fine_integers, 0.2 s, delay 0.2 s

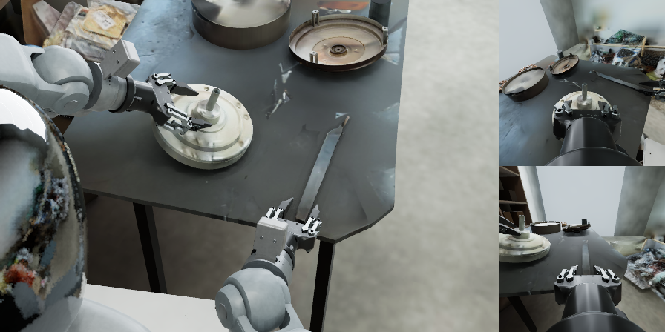R 599 -76 19, 93 0 -38, 0 -100 -1, 43. L 680 144 104, 61 -50 -62, -73 -66 -19, 71. Camera -163 -261 1033, 61 23 -76, 34 -94 -1
59856,-7650,1922,-26036,46,-17469,4321,68008,14422,10409,23802,-11904,12639,7143

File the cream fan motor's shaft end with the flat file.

60054,-7759,1530,-26055,40,-17463,4245,68747,13924,9826,23732,-11954,12636,7008
